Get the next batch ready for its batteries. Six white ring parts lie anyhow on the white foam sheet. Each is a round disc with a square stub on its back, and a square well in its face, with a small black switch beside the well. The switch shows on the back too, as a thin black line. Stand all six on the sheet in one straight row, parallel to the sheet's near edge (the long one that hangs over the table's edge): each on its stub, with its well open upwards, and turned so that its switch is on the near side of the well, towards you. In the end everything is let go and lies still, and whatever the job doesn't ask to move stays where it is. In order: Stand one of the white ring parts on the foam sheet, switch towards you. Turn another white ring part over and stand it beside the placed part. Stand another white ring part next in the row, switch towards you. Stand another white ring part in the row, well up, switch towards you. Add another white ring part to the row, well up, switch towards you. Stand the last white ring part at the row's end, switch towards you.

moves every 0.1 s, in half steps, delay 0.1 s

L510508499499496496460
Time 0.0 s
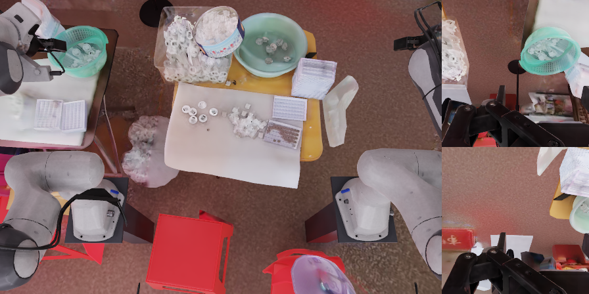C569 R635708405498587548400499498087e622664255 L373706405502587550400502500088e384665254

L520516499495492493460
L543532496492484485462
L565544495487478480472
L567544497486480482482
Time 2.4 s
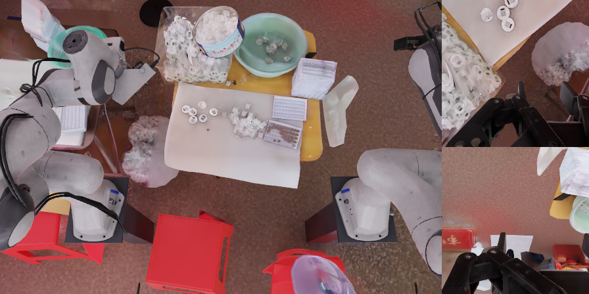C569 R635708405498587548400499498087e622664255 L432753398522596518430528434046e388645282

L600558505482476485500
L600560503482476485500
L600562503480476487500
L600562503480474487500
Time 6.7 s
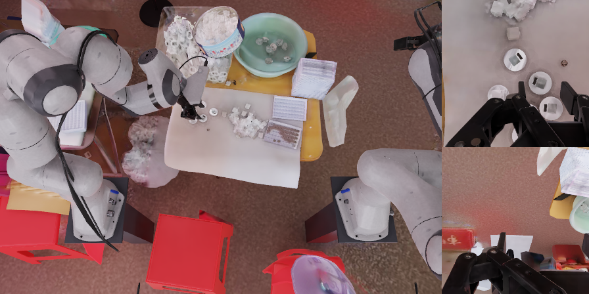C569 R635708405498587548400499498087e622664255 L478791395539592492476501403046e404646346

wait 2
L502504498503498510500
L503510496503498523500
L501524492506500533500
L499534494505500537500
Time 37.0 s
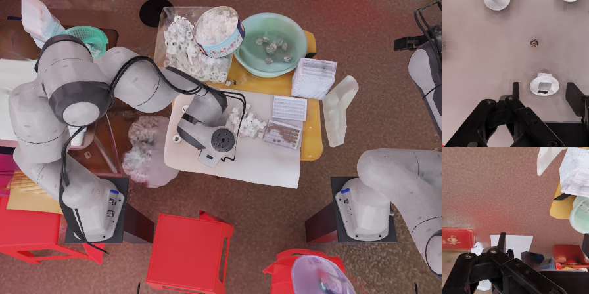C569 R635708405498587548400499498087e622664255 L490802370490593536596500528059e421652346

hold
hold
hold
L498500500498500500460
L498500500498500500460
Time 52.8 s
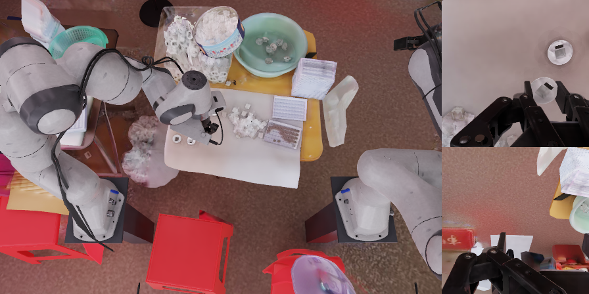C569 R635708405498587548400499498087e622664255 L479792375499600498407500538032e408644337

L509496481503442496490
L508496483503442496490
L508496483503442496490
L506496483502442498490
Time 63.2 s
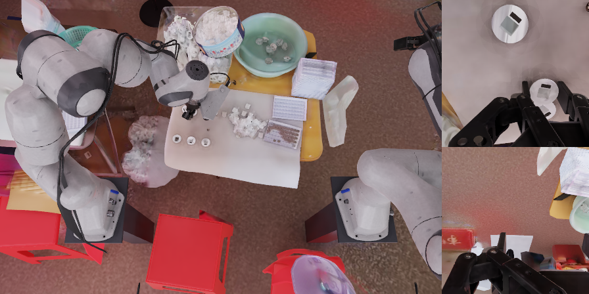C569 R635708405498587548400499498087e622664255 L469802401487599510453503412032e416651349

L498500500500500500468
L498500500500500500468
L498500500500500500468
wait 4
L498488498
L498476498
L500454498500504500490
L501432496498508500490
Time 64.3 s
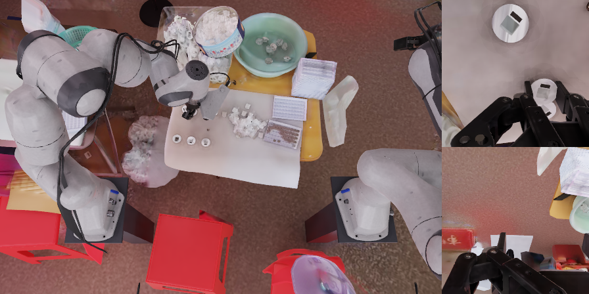C569 R635708405498587548400499498087e622664255 L469801402488599510453503412032e415650348

L509426479494524501490
L513428461490536501490
L524448441488546500490
L530468425486550500490
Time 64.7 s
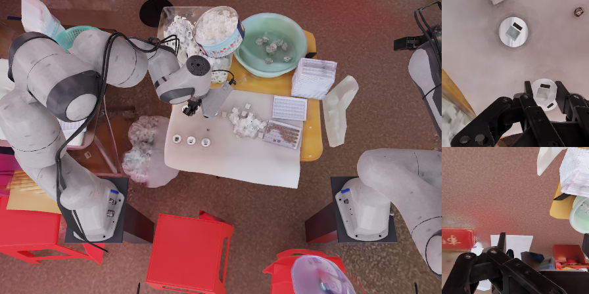C569 R635708405498587548400499498087e622664255 L474793400490599511441503419032e413648344

L534482416486552502490
L536490412486552502490
L538490414486552500490
L540490415486554500490
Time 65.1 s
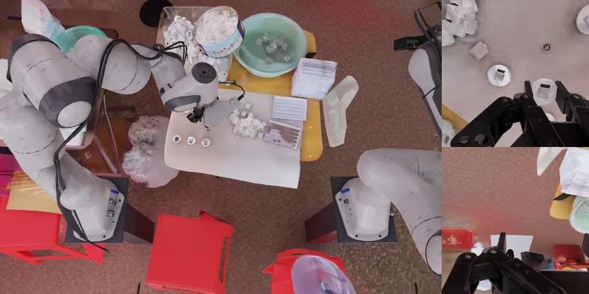C569 R635708405498587548400499498087e622664255 L481792389493599508423500437032e413647341

L541490417488554498490
L543492417488554498490
L545494417488554498490
L545496421488552496490
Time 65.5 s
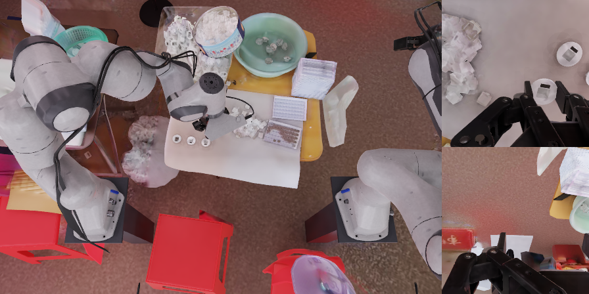C569 R635708405498587548400499498087e622664255 L488792379495600506410498457032e414647340

L532496440490540497490
L529508451490540497490
L526516459492540497490
L523518467492534497490
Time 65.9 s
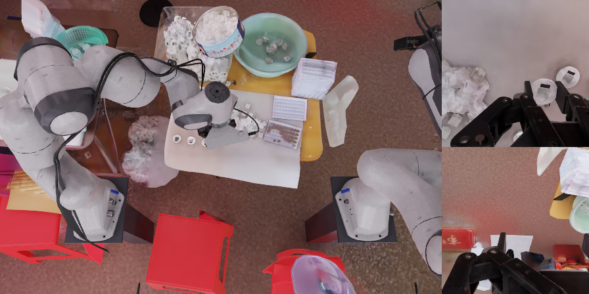C569 R635708405498587548400499498087e622664255 L493792370497600504403498477032e415647339

L518524474492528497490
L512526483494524497490
L509526491494520497490
L509524493496518497490
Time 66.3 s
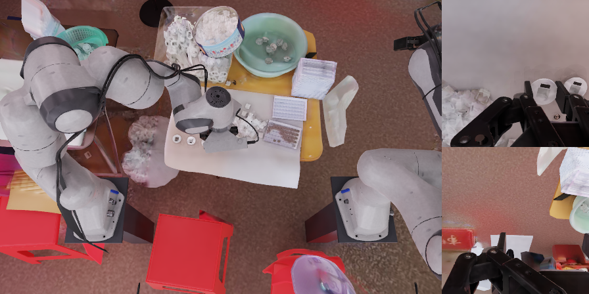C569 R635708405498587548400499498087e622664255 L495796367499600502401499490032e417648341

L506518497496514497490
L506516501498510498490
L506516503498508500490
L503518504498506500490
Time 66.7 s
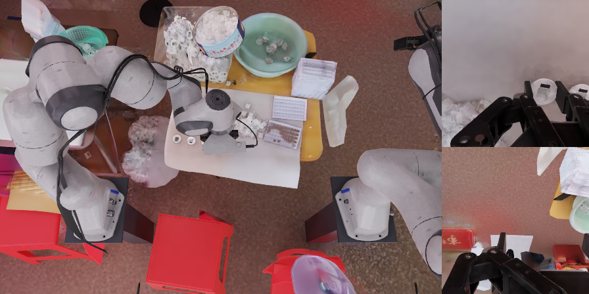C569 R635708405498587548400499498087e622664255 L495798366500600501400500494032e419650343

L505514505
L505508505
L506504503
L506500503
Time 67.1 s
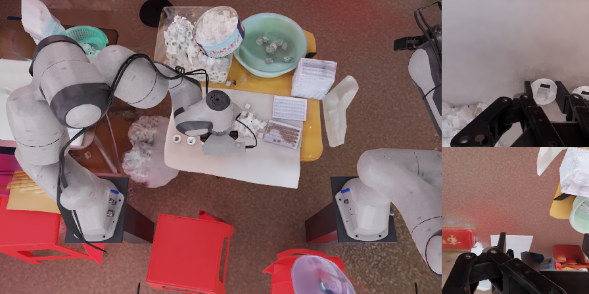C569 R635708405498587548400499498087e622664255 L495801366499600500400499494032e420651344

L506498503
L506498503
L504498503
hold
hold
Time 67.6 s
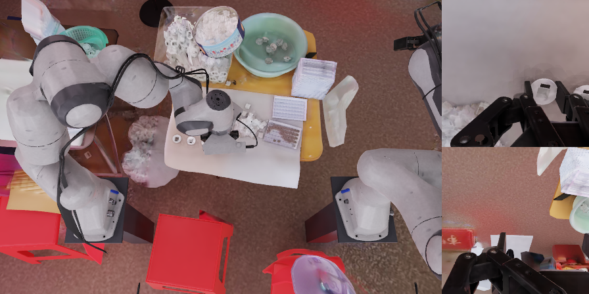C569 R635708405498587548400499498087e622664255 L496800366500600500400500495032e420651344

hold
hold
L502506500
L502512500
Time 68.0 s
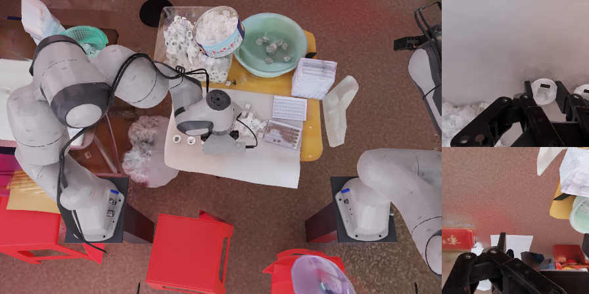C569 R635708405498587548400499498087e622664255 L496800366500600500400500496032e420651344

L502512500
L502512500
L502508500500500500514
L502504500500500500512
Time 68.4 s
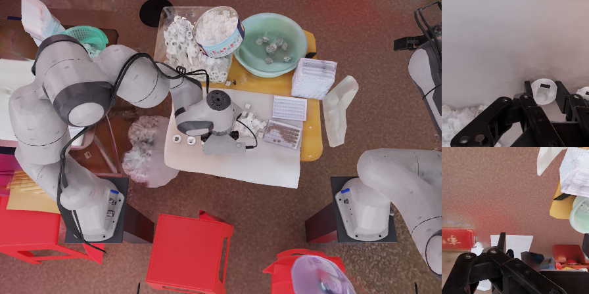C569 R635708405498587548400499498087e622664255 L496802366500600500400500496032e421652345

L502502500502500500512
L502500500502500500505
hold
hold
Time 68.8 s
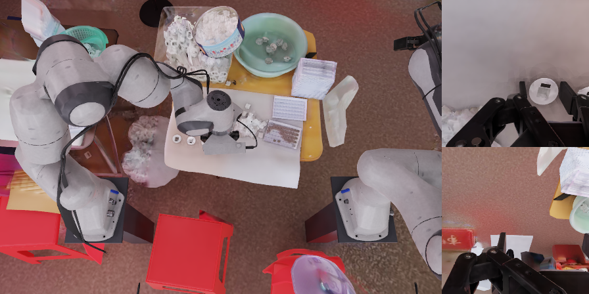C569 R635708405498587548400499498087e622664255 L496802366500600500400500496044e421652345

hold
hold
hold
hold
hold
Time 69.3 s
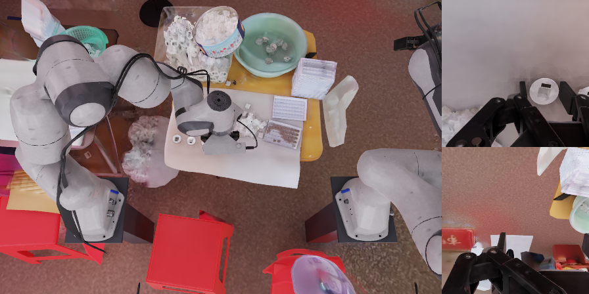C569 R635708405498587548400499498087e622664255 L496802366499600500400499497044e421652345

L500490500
L500478500
L498458502
L494440503
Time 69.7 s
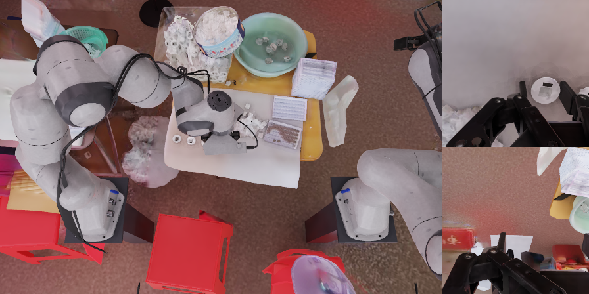C569 R635708405498587548400499498087e622664255 L497801367500600501400500496044e420651344

L476430517500502500500
L456428530
L431444547497506504515
L414460555497506504515
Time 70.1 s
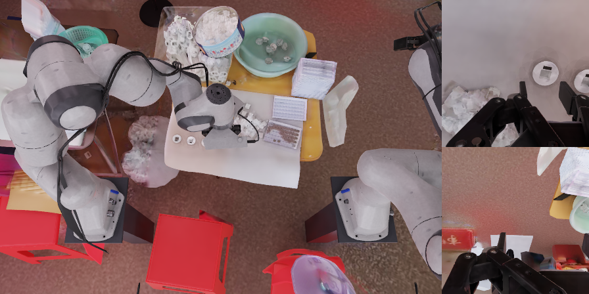C569 R635708405498587548400499498087e622664255 L497794371502600502400502496045e417649342

L417472547497506504512
L417478545497506504500
L419480546497506504500
L424480542497504504500
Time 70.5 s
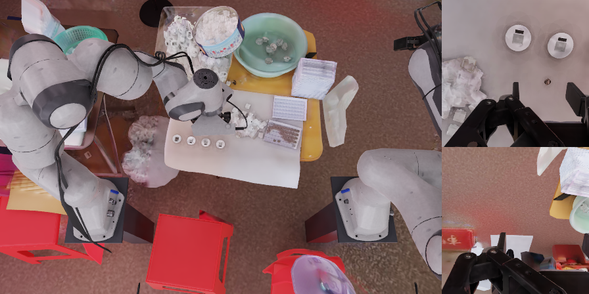C569 R635708405498587548400499498087e622664255 L487791381501600502400501498059e412646341

L421478548497504504500
L418478552497504504500
L423478546496506503500
L421480548496506503500
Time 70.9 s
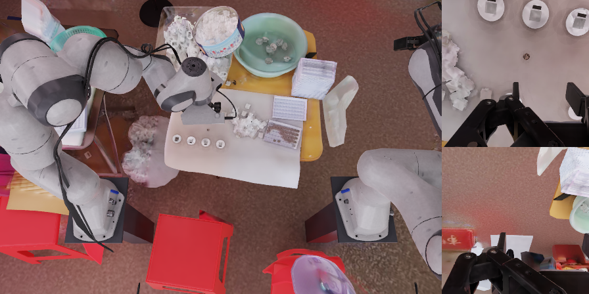C569 R635708405498587548400499498087e622664255 L479790390501600502400501499059e408645341

L421480546496506503500
L426480542496504501500
L433488535496504501500
L440494524496506501500
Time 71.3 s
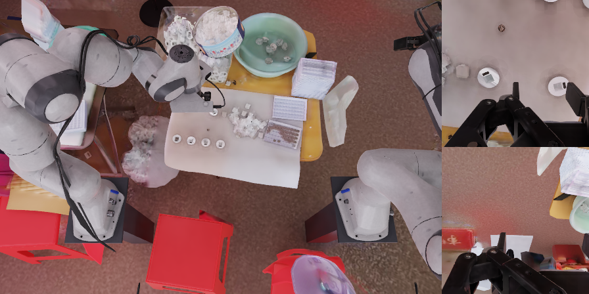C569 R635708405498587548400499498087e622664255 L470788400501600502400501500059e405644342

L449498515496506503500
L463498505496504501500
L472506498
L479512493
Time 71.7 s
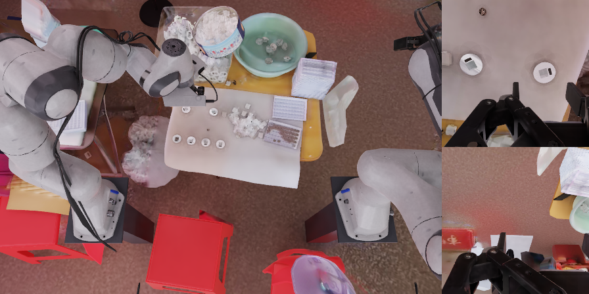C569 R635708405498587548400499498087e622664255 L465788405500600503400500501059e403644343

L481516491
L483520494496504501500
L487524494
L488526496
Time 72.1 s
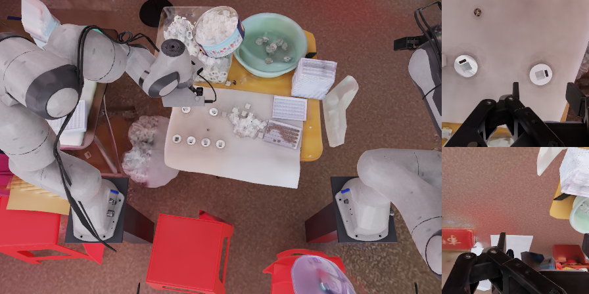C569 R635708405498587548400499498087e622664255 L463790404500600501400500501059e404645344

L490522497
L492516497
L492510497
L494504497
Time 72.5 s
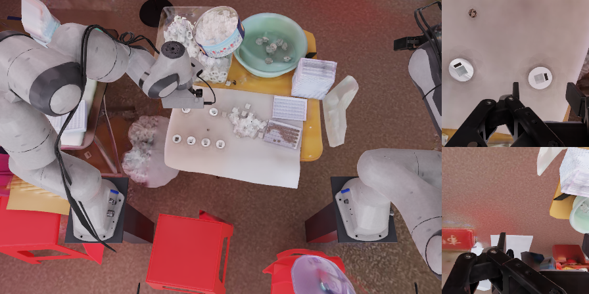C569 R635708405498587548400499498087e622664255 L463792404500600501400500502059e404645346

L494502497
L494502497
L494502497
L494502497
L494502497
L494502497
L494502497
L494502499
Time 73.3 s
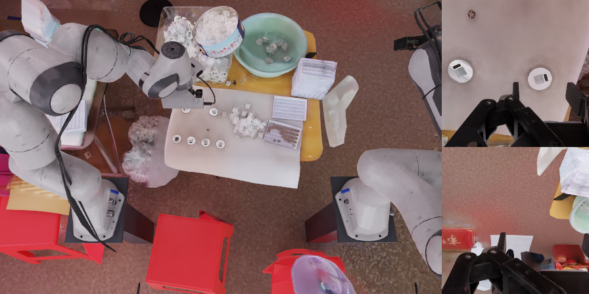C569 R635708405498587548400499498087e622664255 L462793404499600501400499502059e404646346

hold
hold
hold
hold
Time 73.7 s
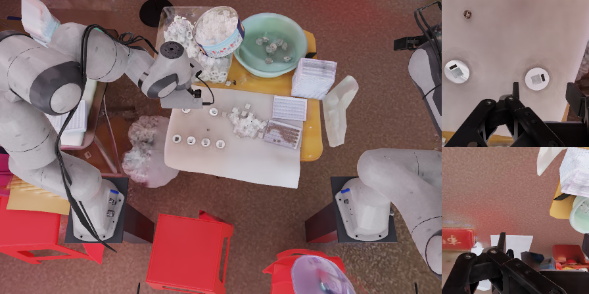C569 R635708405498587548400499498087e622664255 L462793404499600501400499503059e404646346

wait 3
L502514498
L502526500500502500500
L502530500
L500534502
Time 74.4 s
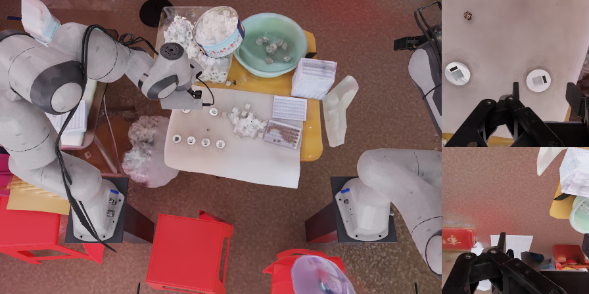C569 R635708405498587548400499498087e622664255 L462794404500600501400500504059e404646347

L499530504
L497528508
L499524508
L499518508
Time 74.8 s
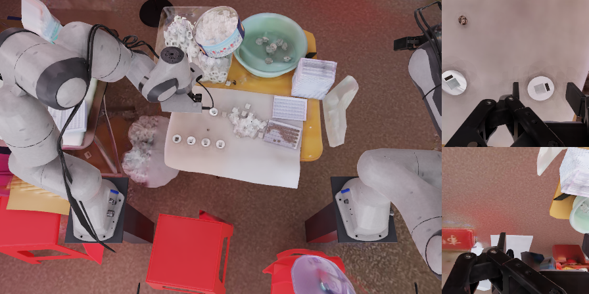C569 R635708405498587548400499498087e622664255 L462799403500600500400500506059e405648350

L501518508
L503518508
L503516508
L503512508
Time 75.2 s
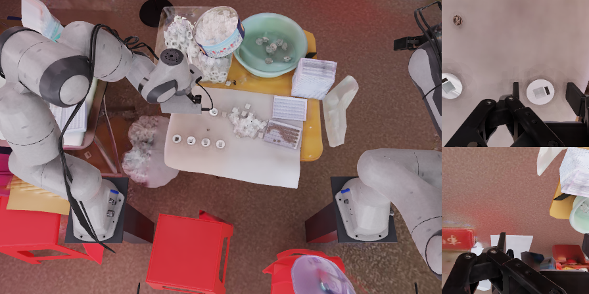C569 R635708405498587548400499498087e622664255 L461801403500600500400500506059e406649352

L505506509
L505504509
L505502509504496503500
L505502509
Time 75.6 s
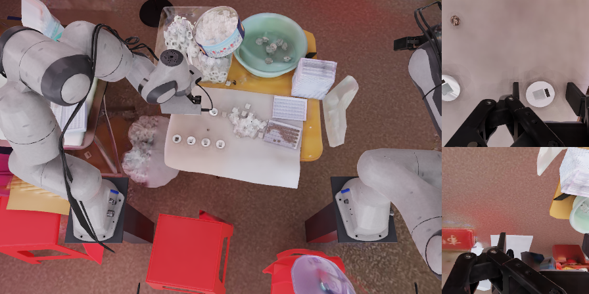C569 R635708405498587548400499498087e622664255 L461802403501600500400501506059e406649353

L505502509
L505502507
L505502507
L505502507
L505502509
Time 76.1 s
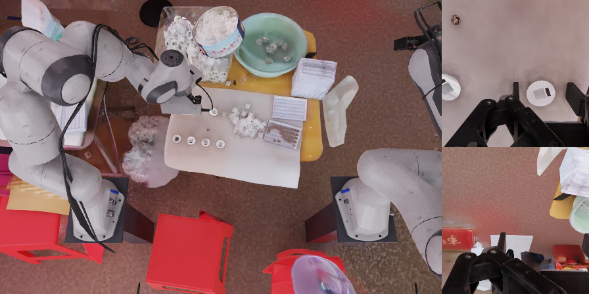C569 R635708405498587548400499498087e622664255 L461802403500600501400500506059e406649353

L505502507
L503502504
L501502504
L499502504
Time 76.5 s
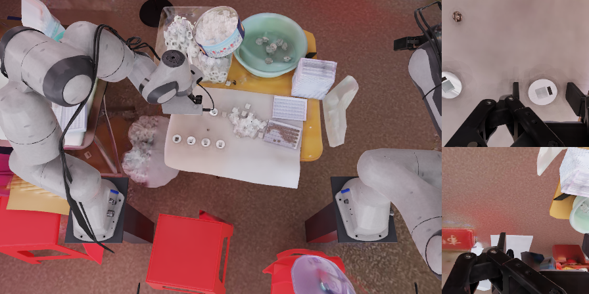C569 R635708405498587548400499498087e622664255 L462802404500600501400500505059e407649352

L499502504
hold
hold
hold
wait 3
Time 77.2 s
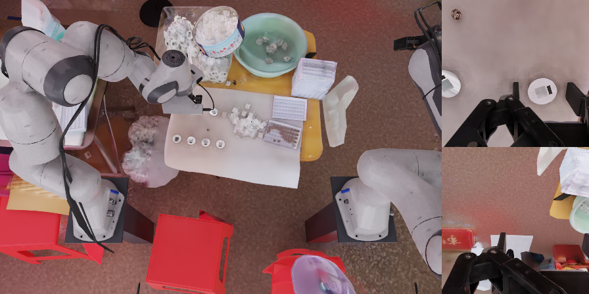C569 R635708405498587548400499498087e622664255 L462802404500600502400500504059e407650353

hold
hold
hold
L500498500498500500460
L500498500498500500460
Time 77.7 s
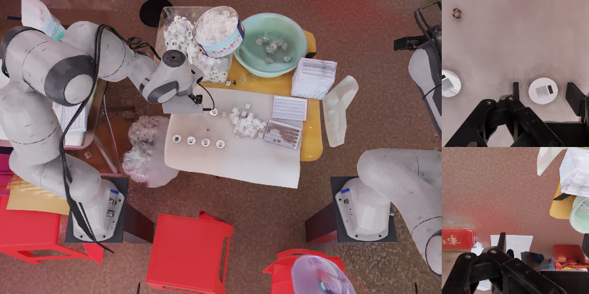C569 R635708405498587548400499498087e622664255 L462802404500600502400500504057e407650353

L500500498498500500460
L498500498498500500460
L498500498498500500466
L498500498498500500468
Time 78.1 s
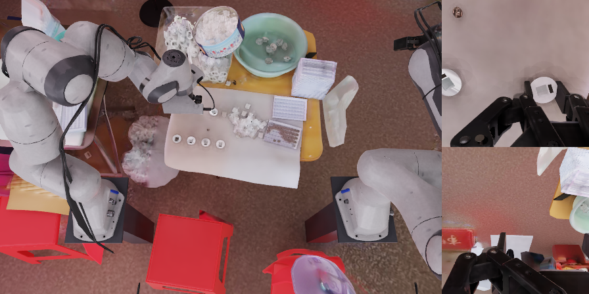C569 R635708405498587548400499498087e622664255 L462802404500600502400500504032e407650353

L498500498498500500468
L498500498498500500468
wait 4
L498488498
L498476498
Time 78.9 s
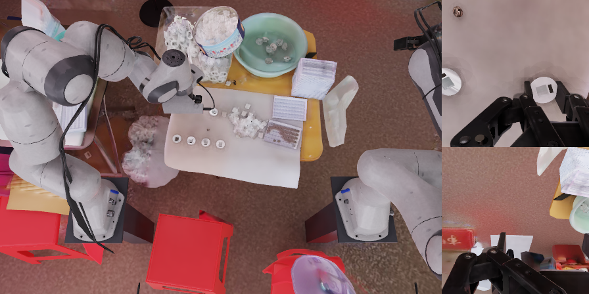C569 R635708405498587548400499498087e622664255 L462802404500600501400500503032e407650353

L501454496500496500490
L503432494502492500490
L519426480502478500490
L533428468502466500490
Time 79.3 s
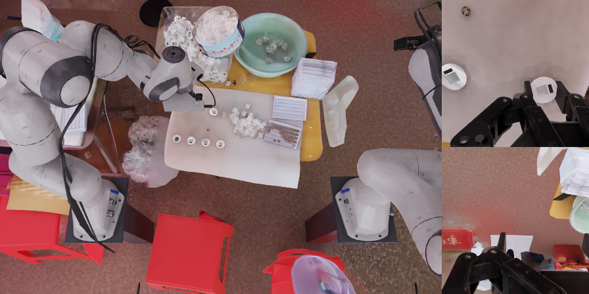C569 R635708405498587548400499498087e622664255 L463798404500600500400500500032e406648351

L549448450502458500490
L561468438502456502490
L561482438502460502490
L565488438502460502490
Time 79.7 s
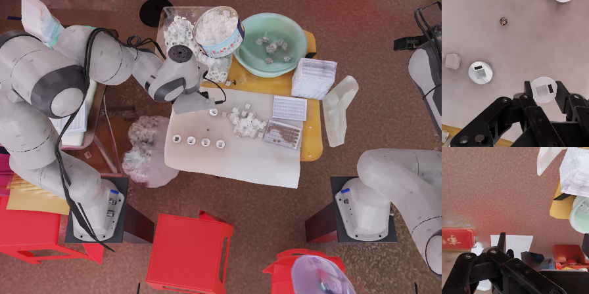C569 R635708405498587548400499498087e622664255 L470792398500600500402500481032e406646345

L567490440504460501490
L563492448504462501490
L566494446504462501490
L570498447502460502490
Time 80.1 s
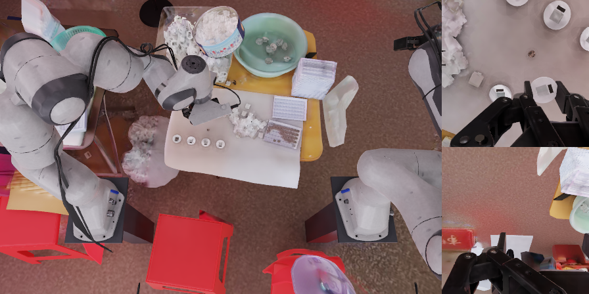C569 R635708405498587548400499498087e622664255 L480791388501600499407501462032e410646342

L565500452502462502490
L569502451504462503490
L571502451504460503490
L569502455504464503490
